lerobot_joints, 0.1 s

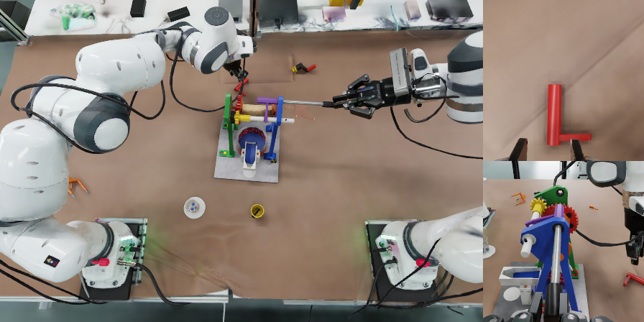R joints 28 -28 -12 -155 73 129 -118, 379 -239 322, 9 87 -48, 100 -9 3, 16. L joints -27 48 -11 -77 11 137 0, 656 68 95, 20 -12 -97, -66 -75 -4, 38. Camera -10 28 930, 33 2 -94, 0 -100 -3
{"right_j1.pos": 28.2, "right_j2.pos": -28.4, "right_j3.pos": -11.7, "right_j4.pos": -154.7, "right_j5.pos": 72.5, "right_j6.pos": 128.9, "right_j7.pos": -118.1, "right_grip.pos": 19, "left_j1.pos": -26.5, "left_j2.pos": 48.2, "left_j3.pos": -10.7, "left_j4.pos": -76.5, "left_j5.pos": 10.9, "left_j6.pos": 137.5, "left_j7.pos": 0.4, "left_grip.pos": 45}

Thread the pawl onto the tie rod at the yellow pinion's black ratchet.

{"right_j1.pos": 28.2, "right_j2.pos": -28.4, "right_j3.pos": -11.7, "right_j4.pos": -154.7, "right_j5.pos": 72.5, "right_j6.pos": 128.9, "right_j7.pos": -118.1, "right_grip.pos": 0, "left_j1.pos": -26.2, "left_j2.pos": 49.1, "left_j3.pos": -11.0, "left_j4.pos": -75.6, "left_j5.pos": 9.9, "left_j6.pos": 138.1, "left_j7.pos": 1.5, "left_grip.pos": 44}
